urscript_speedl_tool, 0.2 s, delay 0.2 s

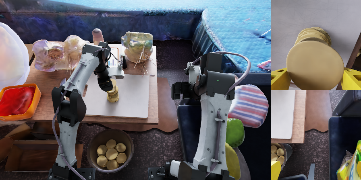R 231 554 361, 1 89 45, 100 -2 1, 94. L -125 715 516, 17 98 3, 23 -1 -97, 59. Camera 880, 2 83 56, 100 -3 0

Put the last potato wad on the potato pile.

speedl(in_tool([0.000, 0.000, 0.000, 0.00, 0.00, 0.00]), a=5) # right
rq_move(0) # right
speedl(in_tool([0.004, 0.000, -0.002, 0.01, 0.01, 0.00]), a=5) # left
rq_move(114) # left
